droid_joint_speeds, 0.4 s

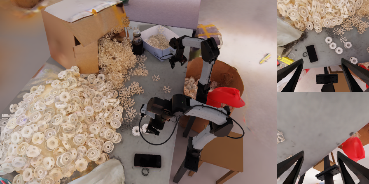R joints -37 98 73 -66 0 11, 240 -414 87, -1 1 -100, -74 -67 0, 85. L joints 12 77 97 -84 7 12, 274 270 297, 44 -3 -90, -3 -100 2, 98. Camera 187 743 1162, 19 -59 -79, -95 -31 0

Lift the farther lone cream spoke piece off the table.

[0.73, 0.49, 0.63, -0.13, -0.01, 0.09, 0.14, 0.00, 0.00, 0.00, 0.00, 0.00, 0.00, 0.00]
